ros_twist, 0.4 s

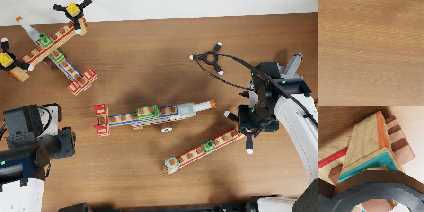R 246 -247 136, -1 1 -100, -13 -99 0, 56. L 216 282 208, 42 5 -91, 11 -99 0, 55. Camera 30 27 893, 36 -1 -93, -5 -100 -1

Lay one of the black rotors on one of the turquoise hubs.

right_twist: {linear: {x: 0.005, y: -0.001, z: -0.002}, angular: {x: 0.02, y: -0.03, z: -0.02}}
right_gripper: {position: 0.015}
left_twist: {linear: {x: 0.000, y: 0.000, z: 0.000}, angular: {x: 0.00, y: 0.00, z: 0.00}}
left_gripper: {position: 0.056}
